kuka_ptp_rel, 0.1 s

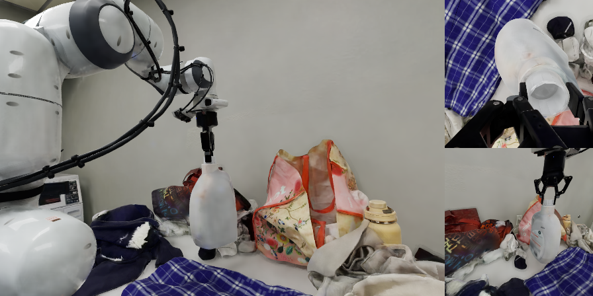R joints 14 5 0 -93 -3 96 72, 566 127 388, -3 -2 -100, 86 51 -3, 46. Camera -78 -424 440, 80 61 -2, 60 -80 -6

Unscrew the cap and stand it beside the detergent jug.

PTP_REL {A1 -0.32, A2 0.12, A3 -0.35, A4 -0.14, A5 0.01, A6 0.23, A7 3.52}
GRIP(5.7)
